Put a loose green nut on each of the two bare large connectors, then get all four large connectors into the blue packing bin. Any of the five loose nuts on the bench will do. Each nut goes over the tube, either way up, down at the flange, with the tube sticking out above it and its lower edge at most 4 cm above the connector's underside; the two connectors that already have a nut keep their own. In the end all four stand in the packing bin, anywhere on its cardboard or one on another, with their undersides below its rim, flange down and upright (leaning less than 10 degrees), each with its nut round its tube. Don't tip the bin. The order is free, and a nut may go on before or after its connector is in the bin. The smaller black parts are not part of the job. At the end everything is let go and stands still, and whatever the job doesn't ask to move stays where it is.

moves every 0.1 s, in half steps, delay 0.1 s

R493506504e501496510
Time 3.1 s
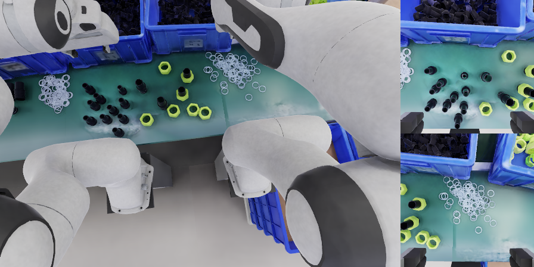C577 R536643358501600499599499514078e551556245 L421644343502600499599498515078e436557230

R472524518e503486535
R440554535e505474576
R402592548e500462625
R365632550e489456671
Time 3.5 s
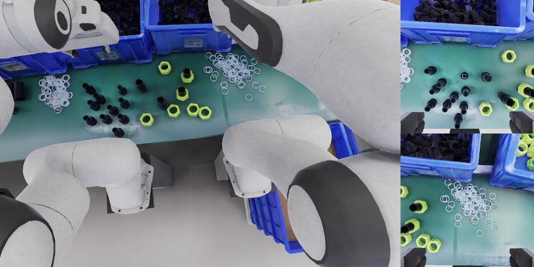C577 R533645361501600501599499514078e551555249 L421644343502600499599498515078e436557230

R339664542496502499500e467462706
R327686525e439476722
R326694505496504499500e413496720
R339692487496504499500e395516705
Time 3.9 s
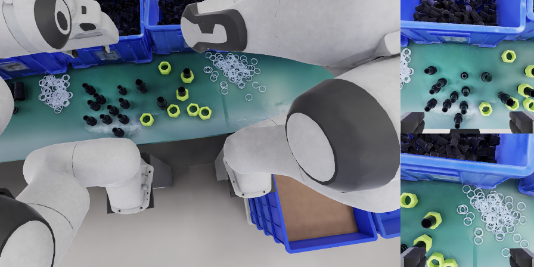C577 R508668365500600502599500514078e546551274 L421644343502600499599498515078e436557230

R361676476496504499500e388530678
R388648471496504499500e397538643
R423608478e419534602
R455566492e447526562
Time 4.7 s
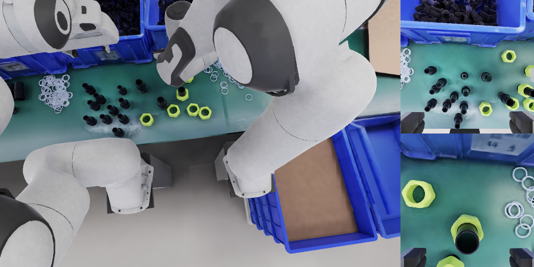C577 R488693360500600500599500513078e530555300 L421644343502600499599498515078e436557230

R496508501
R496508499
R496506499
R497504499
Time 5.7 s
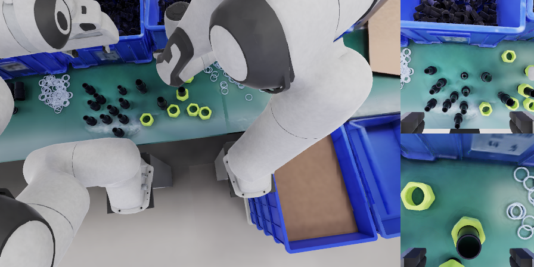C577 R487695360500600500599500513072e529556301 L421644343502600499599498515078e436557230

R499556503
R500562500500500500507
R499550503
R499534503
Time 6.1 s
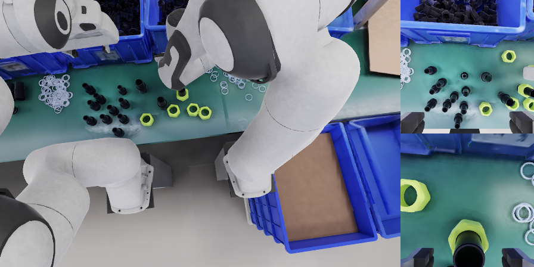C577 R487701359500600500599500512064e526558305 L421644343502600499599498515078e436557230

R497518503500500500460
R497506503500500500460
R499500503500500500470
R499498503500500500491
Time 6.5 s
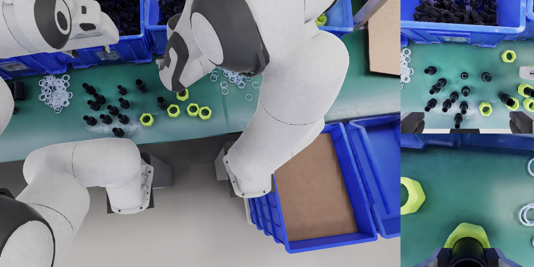C577 R487704360500600500599500512028e524560308 L421644343502600499599498515078e436557230

R500500500500500500492
R500500500500500500492
R501488497
R502476495
R502442495
R504410494
R506416492
R507432489
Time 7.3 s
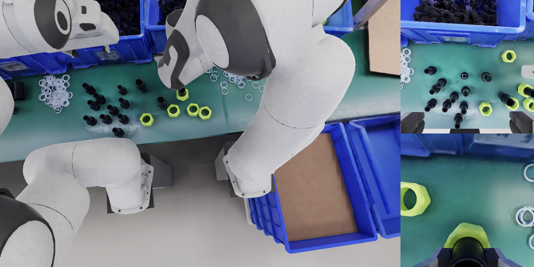C577 R486698361499600501599501512028e526558305 L421644343502600499599498515078e436557230

R511458483
R514480480
R514490480
R512492481
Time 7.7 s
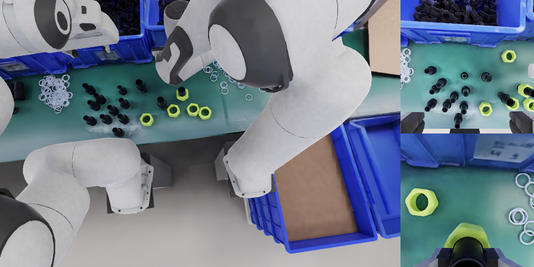C577 R486694361499600502599501512028e529556301 L421644343502600499599498515078e436557230

R510490486
R506488492
R502490495
R501494497
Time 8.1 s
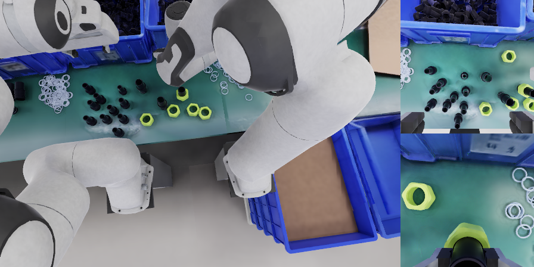C577 R487693359500600500599500512028e530555299 L421644343502600499599498515078e436557230

hold
hold
R498504501
R497504503
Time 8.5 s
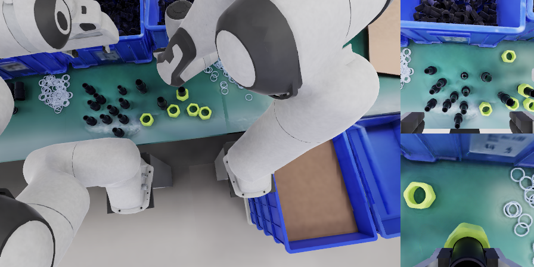C577 R487693359500600500599500513028e531554298 L421644343502600499599498515078e436557230

R497504503
R497504503
R497504503
R497504503
R497504503
R499504503
R499504503
R499504504
R499502504
R498502505
R499500504
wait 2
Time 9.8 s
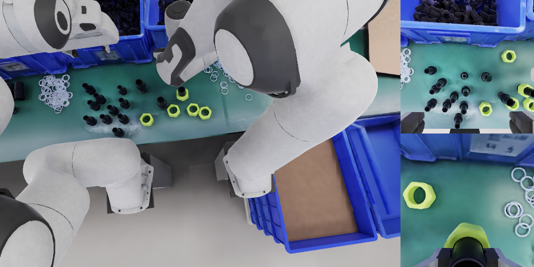C577 R487693359500600500599500512028e531555299 L421644343502600499599498515078e436557230

R503500503e501500502
R516500509e505500502
R536500517e510500505
R561502530e517498507
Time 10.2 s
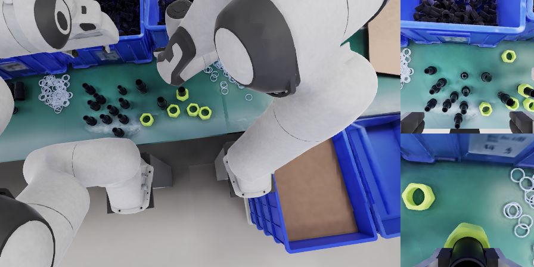C577 R488693360500600500599500512028e531555299 L421644343502600499599498515078e436557230

R589502537e525498506
R615502541e532496506
R638502539e539496503
R658502535e544494500
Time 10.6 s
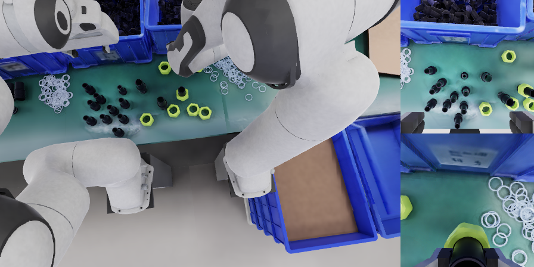C577 R503693368500600500599500511028e535555301 L421644343502600499599498515078e436557230

R676500526e549492494
R690498513e552492486
R702496498e556490479
R711492481e555488470
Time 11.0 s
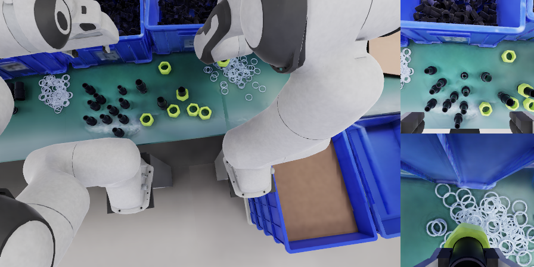C577 R532695373500600498599500511028e543555303 L421644343502600499599498515078e436557230

R717490460e554488460
R716488439504496501490e551486453
R710488415504496501490e547486446
R705490394506496500490e541486441
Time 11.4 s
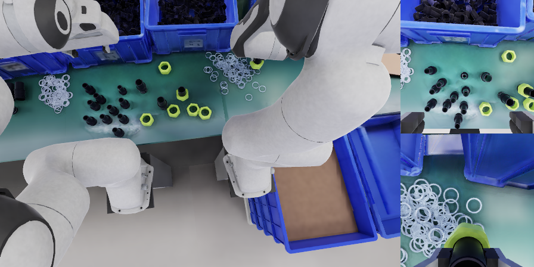C577 R562696369499600497599501511028e551554302 L421644343502600499599498515078e436557230

R694490374506496498490e536488437
R679490356506496498490e529488435
R659490342506496498490e522488433
R641490331506494498490e515488432
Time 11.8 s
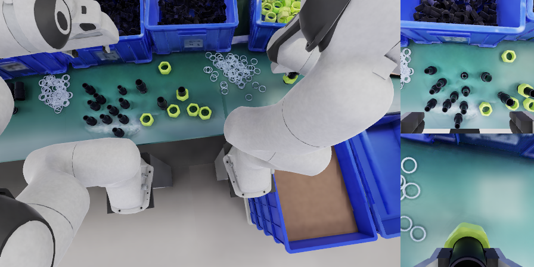C577 R596696349499600498600502510028e559553295 L421644343502600499599498515078e436557230

R619490324506494498490e505488433
R598490318505494496490e497490436
R576490320505494496490e489490438
R554490325504494494490e481490443
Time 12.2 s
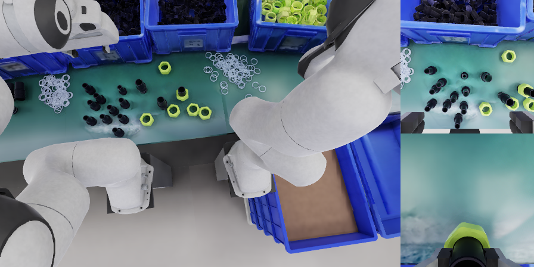C577 R614697326498600499599503510028e563553289 L421644343502600499599498515078e436557230

R534490334502494495490e474490450
R516490344502494495490e470490455
R504490357502494495490e468492462
R494490371502494495490e466492467
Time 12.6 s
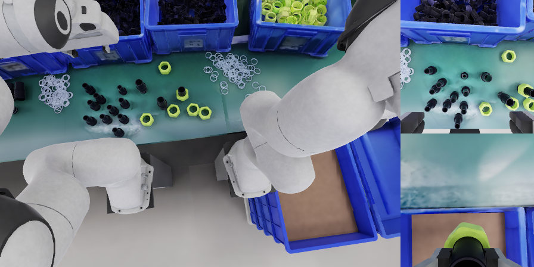C577 R623697297497600499599503510028e563552281 L421644343502600499599498515078e436557230

R487492388502494493490e466492474
R483492407502494493490e468494479
R479492427500496494490e467494484
R479490446501496496490e468494488
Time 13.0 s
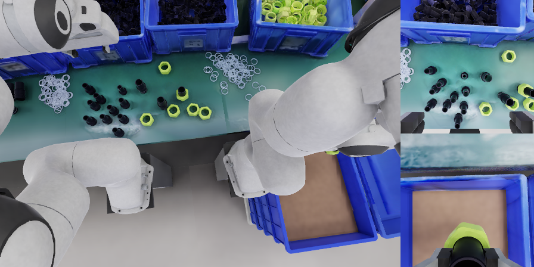C577 R623697282497600500599503511028e563552278 L421644343502600499599498515078e436557230

R482490466501496496490e468494494
R484490484500494494490e470494498
R485490494500496494490
R485490501500496494490
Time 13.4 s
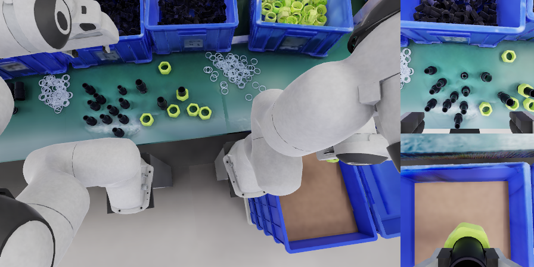C577 R622697277497600500599503511028e562551277 L421644343502600499599498515078e436557230

R487490500501496496490
R487490500
R487490500
R489492499
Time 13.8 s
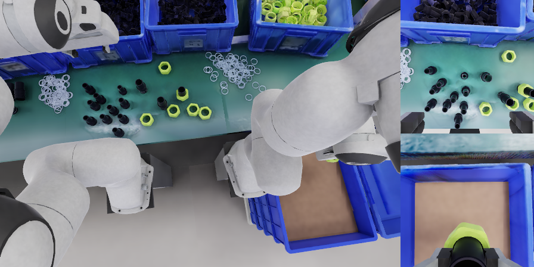C577 R621697277498600500599502512028e561551277 L421644343502600499599498515078e436557230

R491494499
R496496499
hold
hold
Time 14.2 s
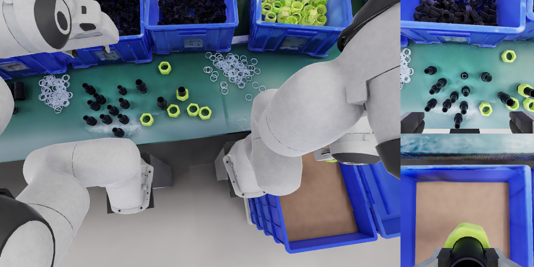C577 R620696277500600500599500513028e558551277 L421644343502600499599498515078e436557230

hold
hold
hold
hold
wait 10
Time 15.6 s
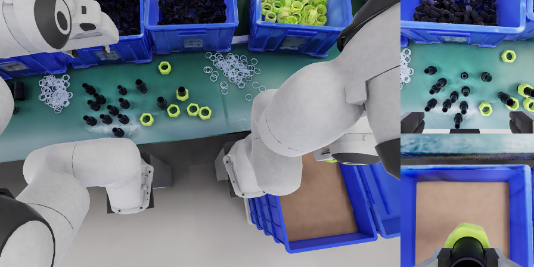C577 R620696277499600500599501512028e558551277 L421644343502600499599498515078e436557230

hold
hold
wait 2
R495512474 L498500501501500502500
R491524448 L497500499501500504500
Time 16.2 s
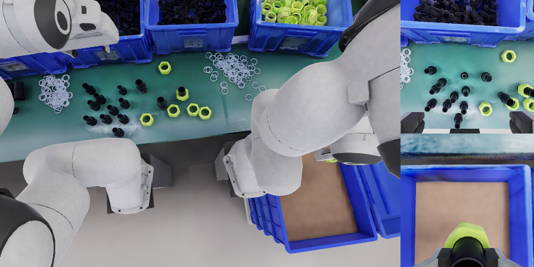C577 R620696276499600500599500513028e560551276 L421644343502600499599498515078e436557230

R489530438 L497500499502500506500
R485540425 L493500498
R482546417 L488500496
R484542427 L488502496
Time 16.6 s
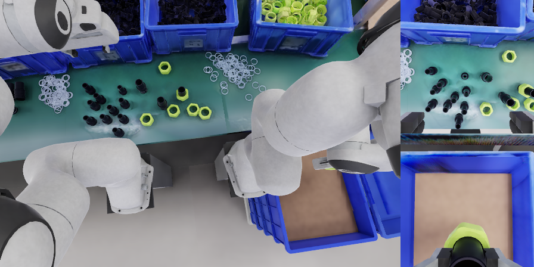C577 R619700267500600501599500513028e566552274 L421643343501600499599499514078e436557230

R486552429 L482502491
R489562432 L478504491
R494558445 L477504489
R496574457 L474504486
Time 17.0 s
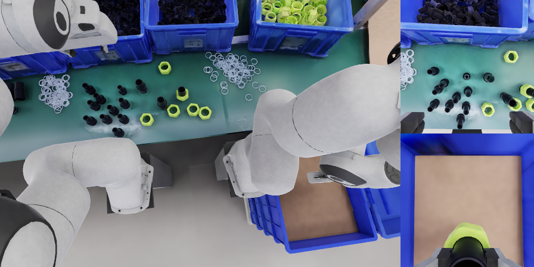C577 R617706258500600500599500512028e575555271 L420643343501600499599500515078e437557230

R500586468 L469504483
R502582480 L471506483
R504588492 L466506480
R506590500 L460506476
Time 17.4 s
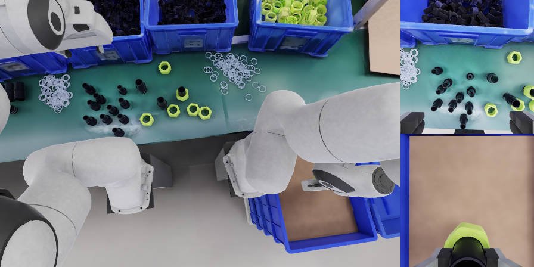C577 R615717251499600499599501512028e590564263 L416643342500600500599500516078e437557229

R508582506 L453506474
R509574508 L450506471
R509560508 L447506468
R509546508 L446506466
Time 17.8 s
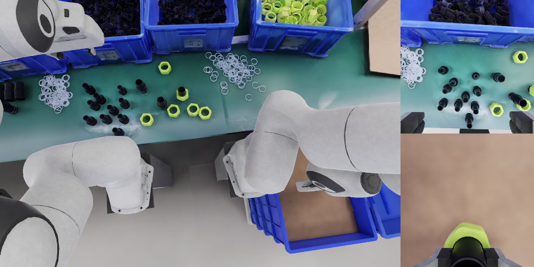C577 R615727251498600498599502512028e600573259 L411643341500600500599500516078e437557228

R511534507505498496490 L443506464
R511524509505498496490 L443506464
R510516509505498496490 L442506465
R510510509505498496490 L443506464
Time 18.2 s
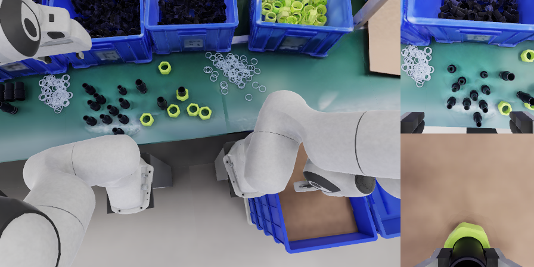C577 R615732251498600498599502513028e606579257 L402643338500600500599500516078e438558228

R510506509505500496490 L443506464
R510502509505500496490 L443506464
R510500509505500496537 L444504466
R508500510505500496537 L445504468
